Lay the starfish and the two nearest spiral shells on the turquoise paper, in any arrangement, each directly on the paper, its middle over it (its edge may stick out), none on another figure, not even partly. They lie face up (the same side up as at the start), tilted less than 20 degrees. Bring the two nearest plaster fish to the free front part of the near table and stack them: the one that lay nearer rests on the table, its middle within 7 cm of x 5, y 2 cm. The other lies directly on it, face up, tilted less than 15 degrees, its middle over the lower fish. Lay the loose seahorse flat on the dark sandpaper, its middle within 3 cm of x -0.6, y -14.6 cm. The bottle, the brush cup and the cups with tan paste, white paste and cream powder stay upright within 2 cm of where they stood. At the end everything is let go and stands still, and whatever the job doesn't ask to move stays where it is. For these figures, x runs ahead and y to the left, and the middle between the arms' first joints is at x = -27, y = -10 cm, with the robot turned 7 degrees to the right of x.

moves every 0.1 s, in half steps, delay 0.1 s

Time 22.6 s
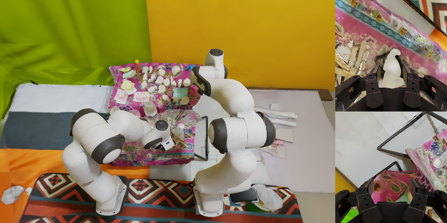C561 R562746425501600500432501426062e563645311 L493802351500600500416500446041e437648309

L500480500
L500460500
L504426506
L506408510502498498500
L520398537502496496500
L533400560502496496500
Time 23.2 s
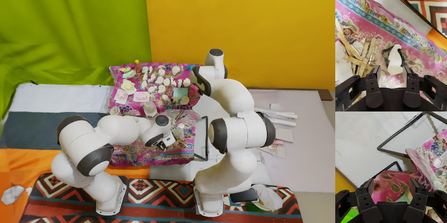C561 R562746425501600500432501426062e563645311 L496783354502600502417503444041e430644301

L540414586500494496500
L537426596502494496500
L529440604502494496500
L525446611502494496500
L516452621502494496500
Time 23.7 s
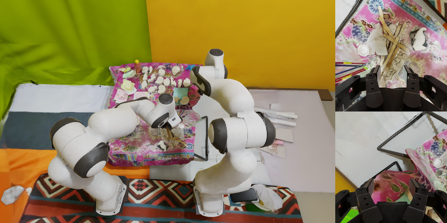C561 R562746425501600500432501426062e563645311 L504763379506600505421508440041e429644302

L510458623504494496500
L498468622504496496500
L490474624502496496500
L478486625502496496500
L474494623500496496500
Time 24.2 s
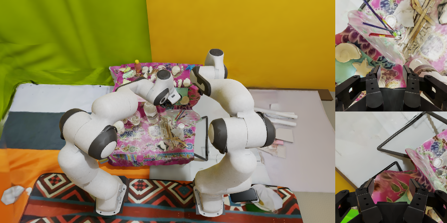C561 R562746425501600500432501426062e563645311 L502754412509599509424513436041e432649316

L475516599500496496500
L476530583
L488542545500498498500
L499544524
L506526504
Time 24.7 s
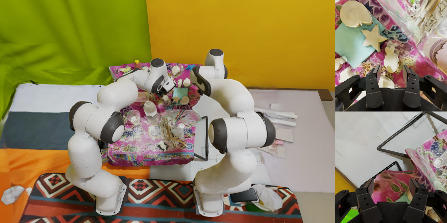C561 R562746425501600500432501426062e563645311 L497762429511599510426514434041e434655327

L504508502
hold
hold
hold
hold
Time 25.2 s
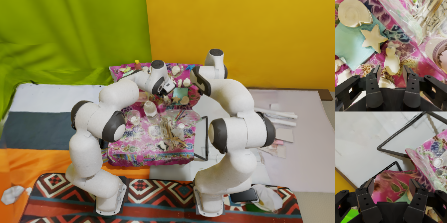C561 R562746425501600500432501426062e563645311 L498763429511599510426515434041e435657329

hold
L502516500500500500510
L504532500500500500510
L506550504502500500507
L508556506
L506544506
L506530504
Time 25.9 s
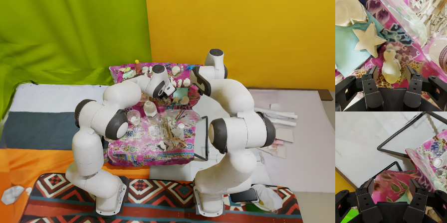C561 R562746425501600500432501426062e563645311 L499773430511599510426515434052e436659332

L504516506
L502514504
L502510504
L502504502
hold
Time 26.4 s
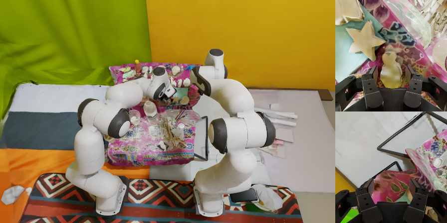C561 R562746425501600500432501426062e563645311 L499777430511599510426515434052e438661334

hold
hold
hold
L500498502500500500460
L500498500500500500460
L500498500500500500460
